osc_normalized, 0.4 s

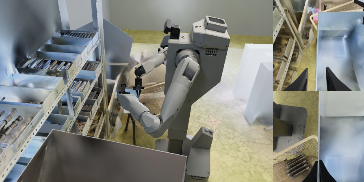R 349 -63 390, -6 41 -91, 99 13 -1, 3. L 458 18 434, 11 -78 -61, -99 -14 -1, 27. Camera 140 1575 1577, 11 -82 -56, -99 -14 0

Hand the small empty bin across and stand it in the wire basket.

[-0.001, -0.002, -0.007, -0.007, 0.015, -0.003, 1.00, -0.005, 0.102, 0.159, 0.000, 0.000, 0.000, 0.38]
